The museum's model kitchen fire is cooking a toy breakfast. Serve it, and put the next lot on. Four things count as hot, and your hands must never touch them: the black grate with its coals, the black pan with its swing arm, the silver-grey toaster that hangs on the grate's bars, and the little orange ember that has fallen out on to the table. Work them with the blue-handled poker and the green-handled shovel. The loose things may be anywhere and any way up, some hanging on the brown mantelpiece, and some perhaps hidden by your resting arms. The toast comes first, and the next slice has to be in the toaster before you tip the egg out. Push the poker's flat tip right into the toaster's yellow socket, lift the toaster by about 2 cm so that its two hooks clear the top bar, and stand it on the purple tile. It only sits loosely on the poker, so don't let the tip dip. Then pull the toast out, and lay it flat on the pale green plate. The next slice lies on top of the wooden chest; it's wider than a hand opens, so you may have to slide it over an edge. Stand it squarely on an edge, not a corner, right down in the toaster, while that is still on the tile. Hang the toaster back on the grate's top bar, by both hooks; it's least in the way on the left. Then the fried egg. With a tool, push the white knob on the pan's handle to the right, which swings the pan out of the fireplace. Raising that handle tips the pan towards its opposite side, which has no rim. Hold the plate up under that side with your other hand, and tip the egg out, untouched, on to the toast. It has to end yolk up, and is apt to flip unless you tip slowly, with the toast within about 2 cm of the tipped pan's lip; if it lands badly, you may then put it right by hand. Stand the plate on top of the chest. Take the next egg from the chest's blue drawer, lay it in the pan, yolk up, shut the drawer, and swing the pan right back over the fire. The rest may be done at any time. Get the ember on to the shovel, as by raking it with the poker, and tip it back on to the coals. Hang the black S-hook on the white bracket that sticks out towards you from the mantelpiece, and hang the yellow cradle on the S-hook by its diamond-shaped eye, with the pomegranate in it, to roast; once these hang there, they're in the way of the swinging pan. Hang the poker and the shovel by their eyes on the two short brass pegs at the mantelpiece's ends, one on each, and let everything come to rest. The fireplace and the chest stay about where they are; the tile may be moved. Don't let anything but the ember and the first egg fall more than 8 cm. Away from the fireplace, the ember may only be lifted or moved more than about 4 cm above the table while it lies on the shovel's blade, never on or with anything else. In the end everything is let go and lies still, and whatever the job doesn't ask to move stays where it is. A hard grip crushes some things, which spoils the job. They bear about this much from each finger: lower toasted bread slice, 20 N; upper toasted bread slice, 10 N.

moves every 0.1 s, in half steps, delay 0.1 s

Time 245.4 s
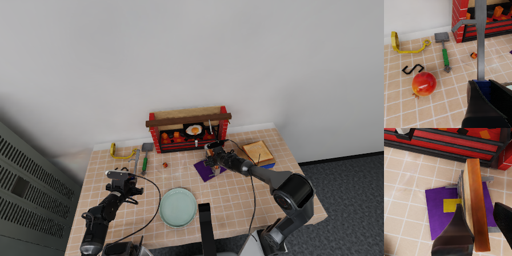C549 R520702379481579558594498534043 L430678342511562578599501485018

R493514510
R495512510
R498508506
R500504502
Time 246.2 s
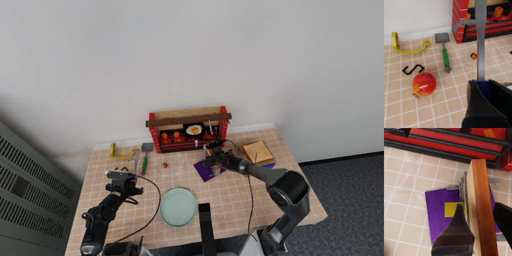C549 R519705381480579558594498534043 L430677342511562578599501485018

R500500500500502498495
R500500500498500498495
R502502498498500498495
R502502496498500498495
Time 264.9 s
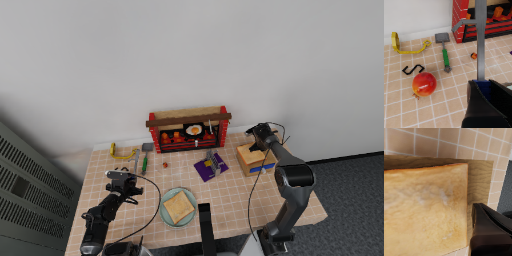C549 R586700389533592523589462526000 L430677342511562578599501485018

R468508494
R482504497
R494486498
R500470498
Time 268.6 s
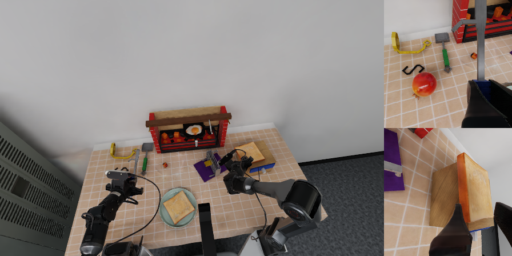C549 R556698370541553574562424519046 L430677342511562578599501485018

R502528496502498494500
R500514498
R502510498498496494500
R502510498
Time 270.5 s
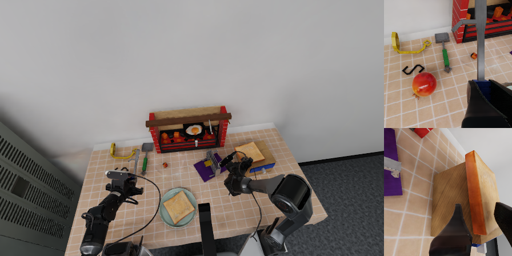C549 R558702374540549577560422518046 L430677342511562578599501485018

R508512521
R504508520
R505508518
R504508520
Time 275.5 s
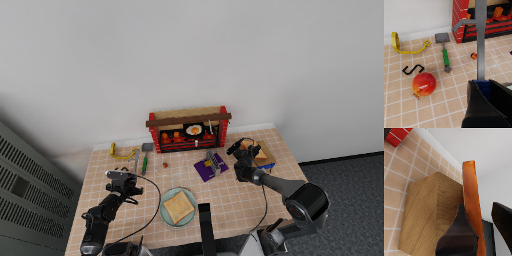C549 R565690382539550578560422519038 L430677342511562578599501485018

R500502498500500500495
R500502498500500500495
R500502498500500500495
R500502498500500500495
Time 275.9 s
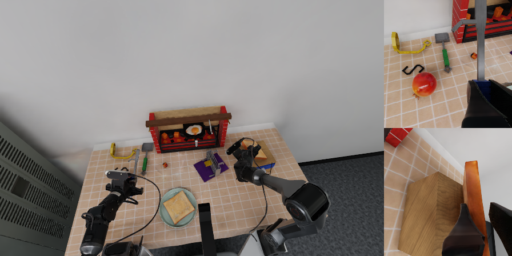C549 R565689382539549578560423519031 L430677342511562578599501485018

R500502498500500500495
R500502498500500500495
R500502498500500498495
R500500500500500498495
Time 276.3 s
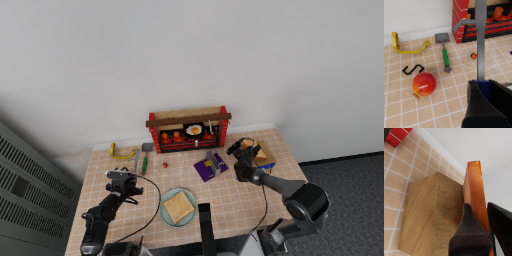C549 R565689382539549578561423519024 L430677342511562578599501485018

R502500498500500498495
R502500498500500498495
R502502500500500498495
R502500500500500498495
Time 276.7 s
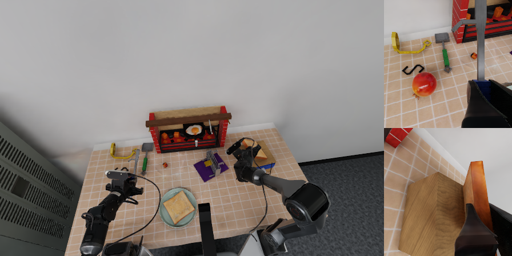C549 R565689382539549578561423519017 L430677342511562578599501485018

R502502498500500498495
R502502498498500498495
hold
hold
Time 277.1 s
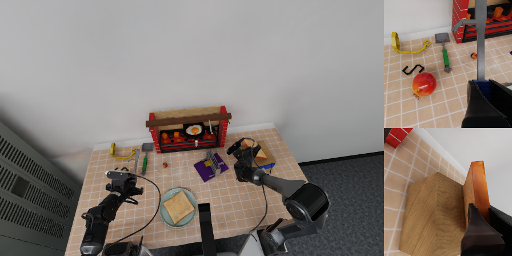C549 R565689382539549578561423519010 L430677342511562578599501485018

hold
hold
R500474498
R500448498
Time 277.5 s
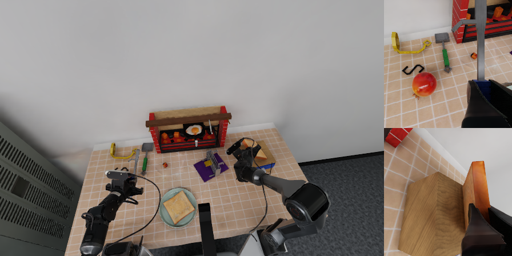C549 R565689382539550578560423519010 L430677342511562578599501485018

R504410496506504502500
R510382495513506507500
R498430494499502516500
R480490494480494525500
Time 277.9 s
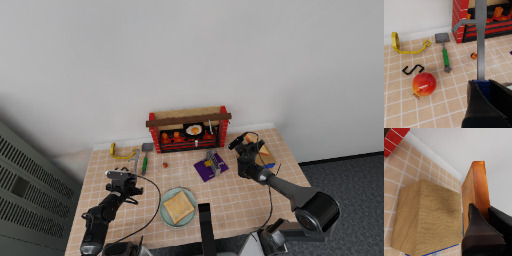C549 R566676382539548579563424516010 L430677342511562578599501485018

R430530499467490544500
R387536503463488561500
R351518507468492576500
R335508505472494580500
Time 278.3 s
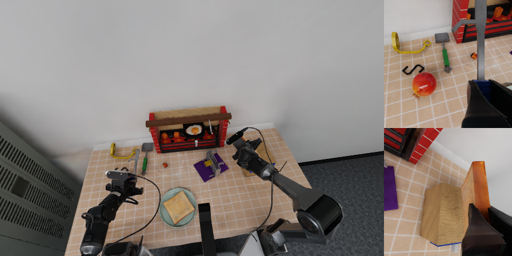C549 R555678380523568570579445528010 L430677342511562578599501485018

R335498501476496576500
R340492498478496571500
R366504498484496557500
R388518501486496547500
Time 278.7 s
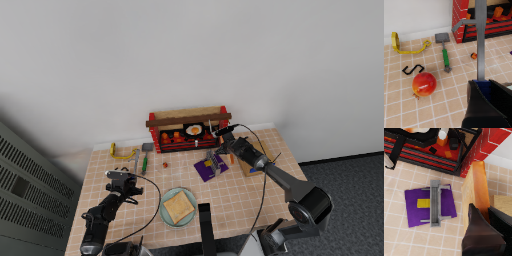C549 R531677380492580559594486532010 L430677342511562578599501485018

R429536505494498530500
R457544509499498516500
R479534508502498506500
R487524507
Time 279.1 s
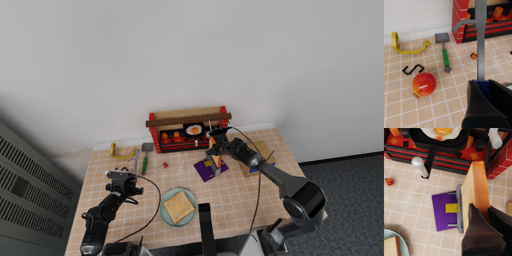C549 R521682379479580556594502534010 L430677342511562578599501485018

R492512505
R494508506
R494508506
R494506506
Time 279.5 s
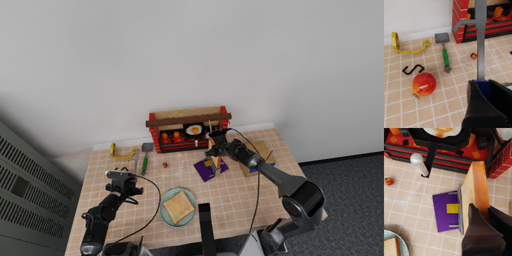C549 R520683380478580555594502534010 L430677342511562578599501485018

R494506506
R494506506
R494506506
R494506506
R494506506
R496504504
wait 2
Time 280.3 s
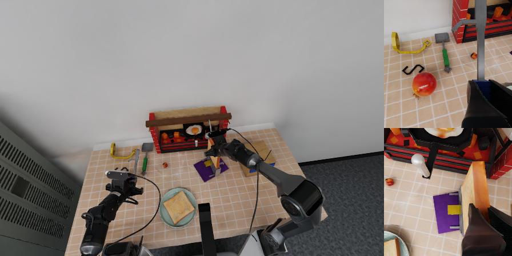C549 R520684380478580556594503534010 L430677342511562578599501485018

hold
R504502502504502498500
R506504502508502499500
R506504502506502498500
R504498500
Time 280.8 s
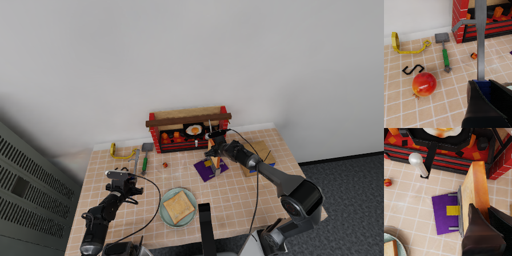C549 R520685380479579557594501533010 L430677342511562578599501485018

R502494500
R502494500
R502494500
R502494500
R502494498
R502494500
R502494500
R502494500
R502494500
R502494500
R500494500
R500504500
R500514500
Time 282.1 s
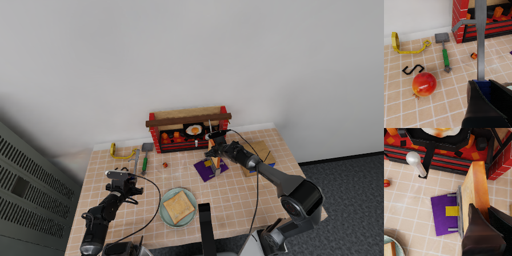C549 R520686381479579558594501533010 L430677342511562578599501485018

R500520500
R500520500
R500520500
R500522500
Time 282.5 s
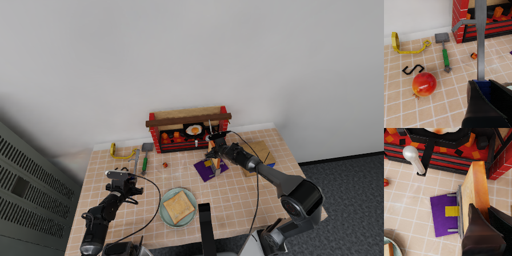C549 R520688380479578559594501533010 L430677342511562578599501485018

R500524502
R500526502
R500522502
R500518500
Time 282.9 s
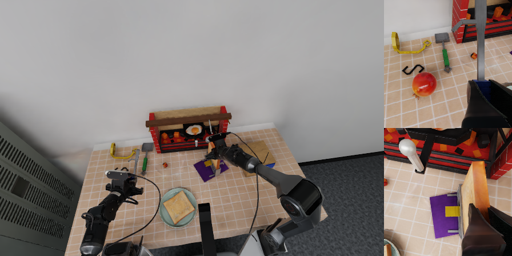C549 R520690380478578559594501533010 L430677342511562578599501485018

R500512500
R500510500
R500510500
R500510500
R500510500
R500508500
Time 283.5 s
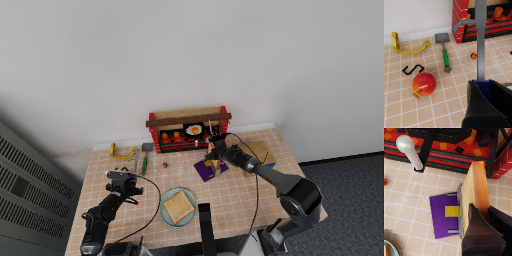C549 R520690380478578559594501533010 L430677342511562578599501485018

R500508500
R500508500
R500506500
R500504500
R500504500
R500504500
R500504500
hold
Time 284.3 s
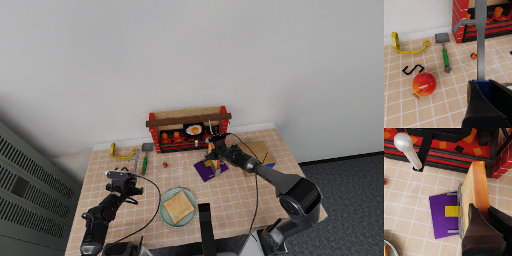C549 R520691381479578559594501533010 L430677342511562578599501485018

hold
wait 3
R500512500
R500526500
R500536500
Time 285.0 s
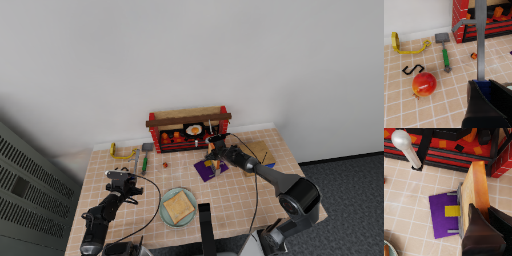C549 R520692381479579558594501533010 L430677342511562578599501485018

R500538502
R498524502
R498522502
R498520500
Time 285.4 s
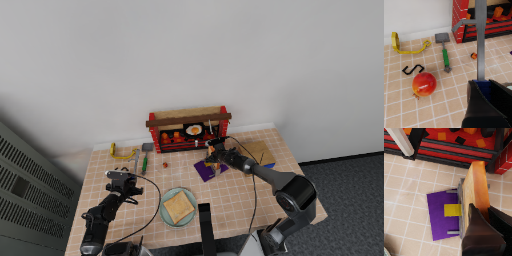C549 R520698381479579558594500533010 L430677342511562578599501485018

R500522500
R500516500
R498514500
R498514500
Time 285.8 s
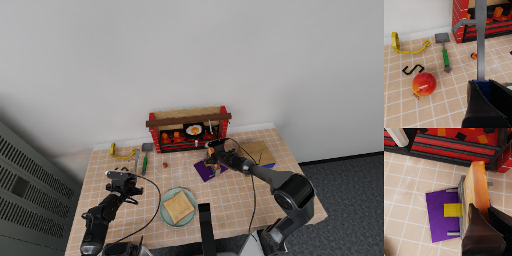C549 R520701381479579558594500533010 L430677342511562578599501485018

R500516500
R500518500
R500514500
R498508500
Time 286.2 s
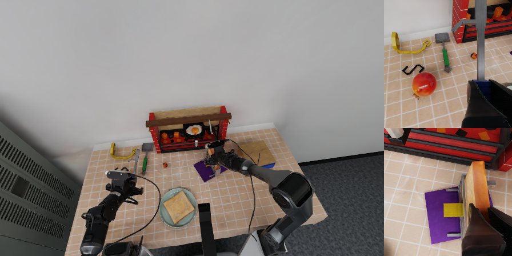C549 R520703381479578558594500533010 L430677342511562578599501485018

hold
hold
hold
R500502498498500500527 L515510515491514509490
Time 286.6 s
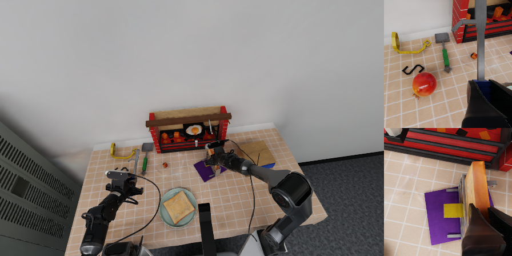C549 R520704381479578559594500533010 L430677342511562578599501485018

R500502498498500500527 L532520533483530517490
R505482484500500500516 L550532550476548526490
R510462471 L562546559469560532490
R517444457 L574562560468568530490
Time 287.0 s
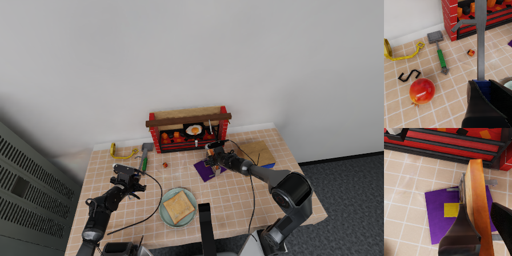C549 R520703380479578558594500533036 L434680347517569571595508470018

R520432451 L580572556468570528490
R535428439496498502500 L586586549468572524490
R550428426494496504500 L589592543470574522490
R566442425493488508500 L592600533471576518490
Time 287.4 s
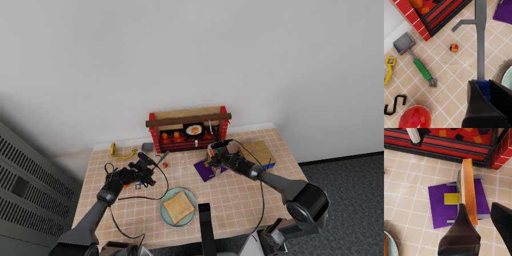C549 R524693372478578559594501534036 L446692358527583548575513435018

R577456432495484512500 L594606525471576516490
R575462444507480515500 L597598520475566510490
R564460451517480519500 L599586516477556508490
R555450460531482518500 L591556511484538503490
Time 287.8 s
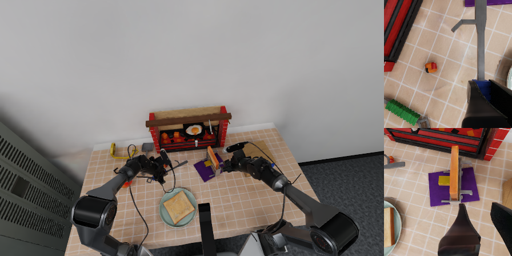C549 R536685362469577556591507541036 L461709364534591525543508410018

R550440470543486517500 L584534508488524501490
R542442481545492512500 L570514505492512501490
R533448489542496507500 L558508502492506501490
R518464495528500506500 L534506497494504502490
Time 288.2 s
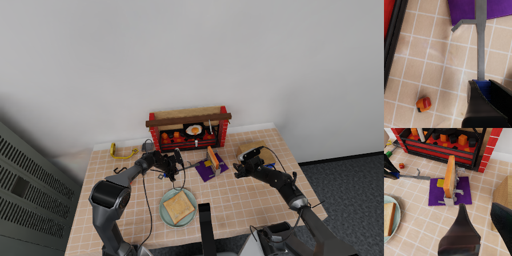C549 R544678357459562567587505549036 L474714369536592518532506405018

R508476499516500503500 L517506491494504502490
R502484500508500503500 L505508486494504502490
R500488500 L503506486492504501490
R500488498 L503506486492504501490
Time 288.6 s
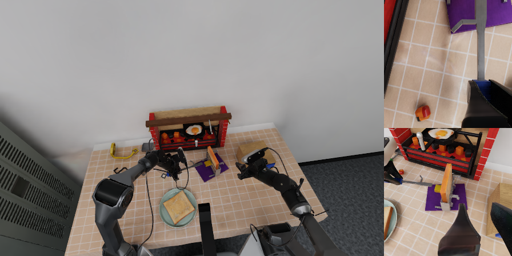C549 R546676357458556571587502550036 L476714369536592517532506405018

R500488498 L503506486492504501490
R498488498 L503506486494502502490
R498490498 L503506486494502502490
R498490498 L503508486494502502490
R498490498 L503508486494504502490
R498490498 L503508486494504502490
R498490498 L503508486494504502490
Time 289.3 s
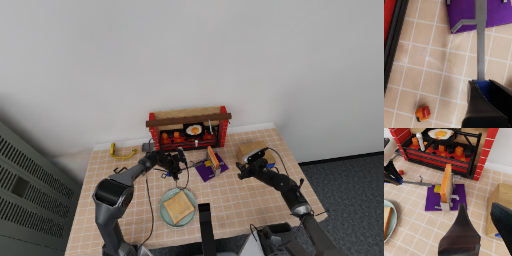C549 R546676357458556571587502550036 L476714369536592517532505405018

R498492500 L503508486494504502490
R498492500 L503506486494504502490
R498494500 L503506486494504502490
R498494500 L503504490
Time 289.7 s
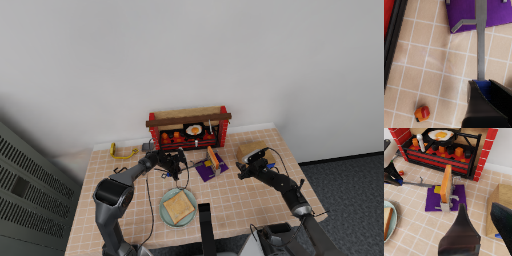C549 R546675357458555572587502550036 L476714369536592517532505405018

R498494500 L503504492
R498494500 L500502494
R498494498 L500502494
R498494500 L500502494
R498494500 L500502496
R498494498 L500502496
R498494498 L500502496
R498494500 L502502496
R498494500 L502500496
R498494498 L500500496
R498494498
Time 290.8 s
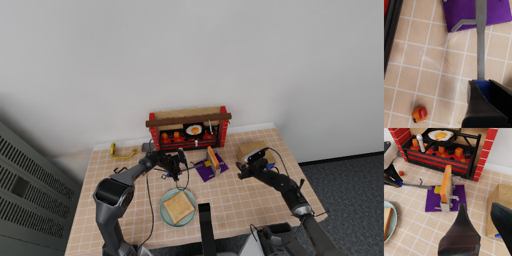C549 R546675357458555572587502549036 L476715368536592515531503405018

R498494500
R498494500 L508500499
R498494500 L512500499
R498494500 L516500499
R498494500 L512500499
R498494498 L506500498
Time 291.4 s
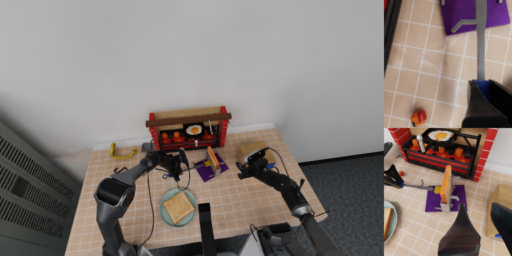C549 R546675357458555572587503549036 L478715368536592515530503405018

R500494498
R500496500
hold
hold
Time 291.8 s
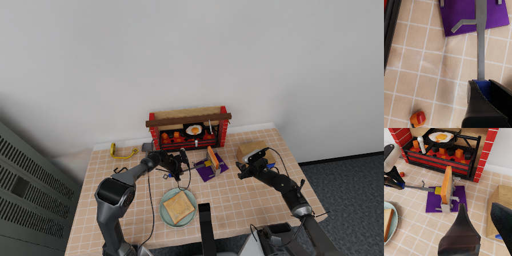C549 R546675357457554572587503549036 L479715368536592515530503405018

L510500503
L518498505
L523498508
L525500508
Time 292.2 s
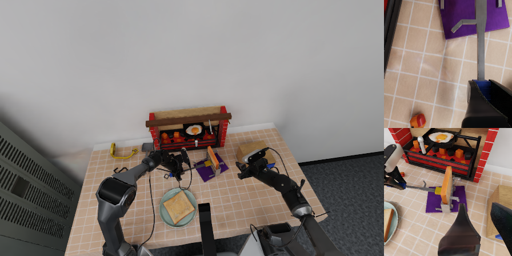C549 R546675357457554572587503549036 L480715368536592514530503405018

L517500507
L518498505
L516498505
L517498507
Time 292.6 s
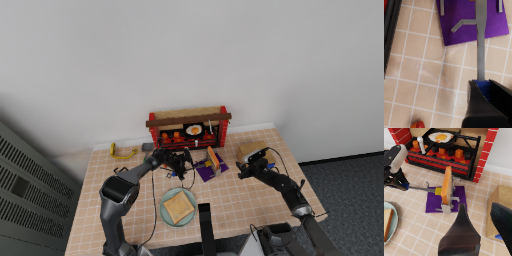C549 R546675357457554572587502549036 L483715369535593514530503405018

L517498507
L517498507
L515498507
L512498505
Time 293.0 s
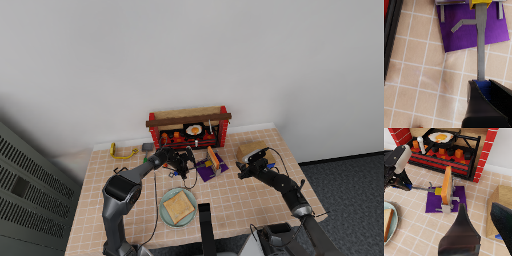C549 R546675357457554572587502549036 L486715370535593514530503405018

L506500502
L504500502
hold
hold
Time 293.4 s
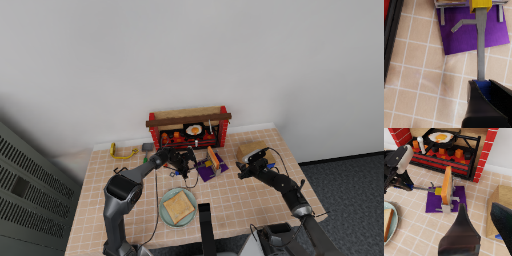C549 R546675357457554572587503549036 L487715371535593513530502405018

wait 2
L500488500505500490490
L500478500507500483490
L500468500512500473490
L502454504517498467490
L509442511521494462490
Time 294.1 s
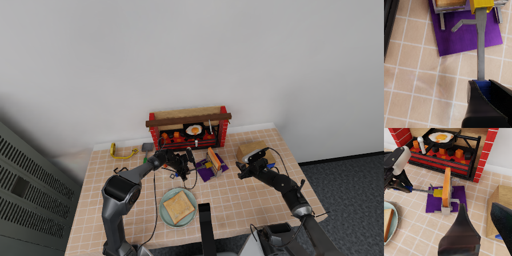C549 R546674357457554572587503549036 L487715368542590512528500404018

L517430517523488458490
L530432522521476464490
L540440521516468469490
L546454522510458479490
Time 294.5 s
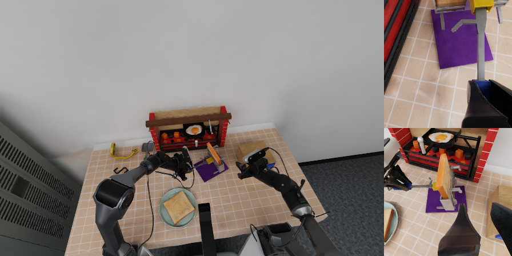C549 R546674357457554572587503549036 L491709369557579522534502406018

L553466514505456486490
L550476508501454492490
L542480507500456496490
L532484506502460498490
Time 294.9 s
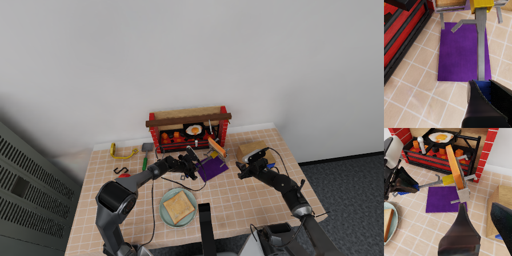C549 R546674357457554572587503549036 L499707369554577534553500415018

L527484508504462498490
L523484510504466496490
L521486510506468496490
L519488508506470494490
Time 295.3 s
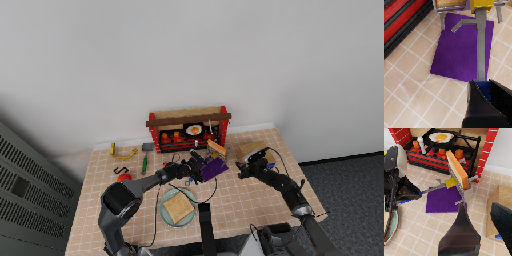C549 R546674357457554572587503549036 L502710366543581539568500426018

L522488504507470492490
L520490498507468492490
L515496489504468494490
L504502480500466496490
